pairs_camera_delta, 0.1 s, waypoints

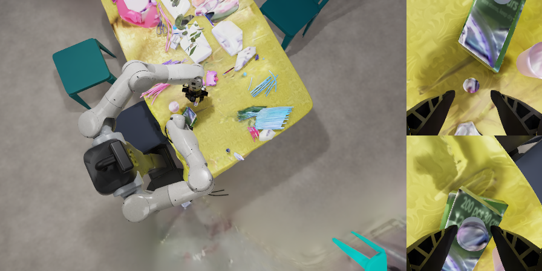R -127 -57 1365, 1 -1 100, -98 -18 1, 49. L -49 -216 1376, -6 36 93, -98 -18 1, 51. Camera 1429, 1 -11 -99

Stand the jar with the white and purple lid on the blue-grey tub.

R: position x=+0 y=+1 z=+1 rotation rx=+0.0 ry=-0.2 rz=+0.2 grip=+2 | L: position x=+0 y=+0 z=+0 rotation rx=+0.0 ry=+0.0 rz=-0.2 grip=-1
